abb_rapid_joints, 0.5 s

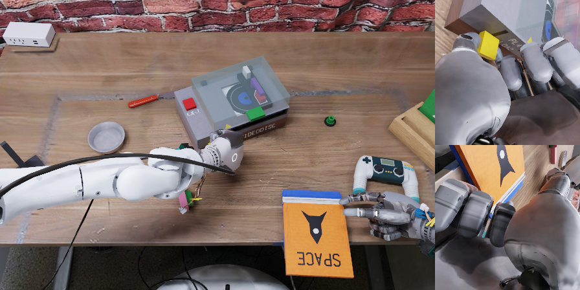R joints -98 -49 23 -114 36 -22 35, 361 -273 92, -8 94 -32, -59 22 78, 69, tips -68 -126 235, -67 -209 236, -28 -144 134, -8 -148 132, 10 -153 129. L joints -5 46 99 -111 92 -4 -23, 551 25 52, 77 34 -53, 40 -91 0, 24, tips -66 149 218, -66 183 219, -32 146 134, -10 144 129, 6 152 117. Camera 40 13 880, 53 1 -85, 1 -100 0
T_ROB_R: MoveAbsJ [-97.7,-49.4,23.4,-114.2,35.6,-21.9,35.3], vmax, fine, tool0;
T_ROB_R: g_MoveTo 69.4;
T_ROB_R: Set_thumb [-68.3,-125.8,235.2];
T_ROB_R: Set_index [-66.8,-208.8,235.6];
T_ROB_R: Set_middle [-28.4,-144.5,133.7];
T_ROB_R: Set_ring [-8.2,-148.1,132.4];
T_ROB_R: Set_little [10.3,-153.1,129.4];
T_ROB_L: MoveAbsJ [-5.4,46.3,98.6,-110.8,91.6,-4.3,-23.3], vmax, fine, tool0;
T_ROB_L: g_MoveTo 24.0;
T_ROB_L: Set_thumb [-66.0,149.4,218.0];
T_ROB_L: Set_index [-66.3,183.0,218.5];
T_ROB_L: Set_middle [-32.4,145.6,134.4];
T_ROB_L: Set_ring [-10.1,143.7,129.0];
T_ROB_L: Set_little [5.8,151.5,117.1];

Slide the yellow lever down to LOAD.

T_ROB_R: MoveAbsJ [-110.7,-31.0,37.4,-125.2,53.1,-42.9,21.6], vmax, fine, tool0;
T_ROB_R: g_MoveTo 69.9;
T_ROB_L: g_MoveTo 15.1;
T_ROB_L: Set_thumb [-66.0,149.4,217.9];
T_ROB_L: Set_index [-66.2,182.8,218.5];
